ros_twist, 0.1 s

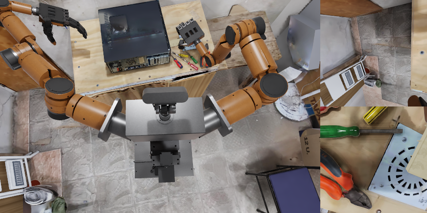R 568 -166 68, 13 2 -99, -98 17 -13, 68, tips -96 -70 152, -116 -140 154, -92 -159 150, -38 -91 42, -19 -109 35. L 473 591 260, -51 28 -81, 61 -54 -57, 151, tips -94 47 167, -181 206 117, -157 230 115, -36 90 44, -18 109 35. Camera -262 22 1280, 27 0 -96, -4 -100 -1

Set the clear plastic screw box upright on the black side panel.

right_twist: {linear: {x: 0.005, y: -0.007, z: -0.068}, angular: {x: 0.00, y: 0.00, z: 0.00}}
right_gripper: {position: 0.068}
right_thumb: {thumb_x: 0.000, thumb_y: 0.000, thumb_z: 0.000}
right_index: {index_x: 0.000, index_y: 0.000, index_z: 0.000}
right_middle: {middle_x: 0.000, middle_y: 0.000, middle_z: 0.000}
right_ring: {ring_x: 0.000, ring_y: 0.000, ring_z: 0.000}
right_little: {little_x: 0.000, little_y: 0.000, little_z: 0.000}
left_twist: {linear: {x: 0.000, y: 0.000, z: 0.000}, angular: {x: 0.00, y: 0.00, z: 0.00}}
left_gripper: {position: 0.151}
left_thumb: {thumb_x: 0.000, thumb_y: 0.000, thumb_z: 0.000}
left_index: {index_x: 0.000, index_y: 0.000, index_z: 0.000}
left_middle: {middle_x: 0.000, middle_y: 0.000, middle_z: 0.000}
left_ring: {ring_x: 0.000, ring_y: 0.000, ring_z: 0.000}
left_little: {little_x: 0.000, little_y: 0.000, little_z: 0.000}
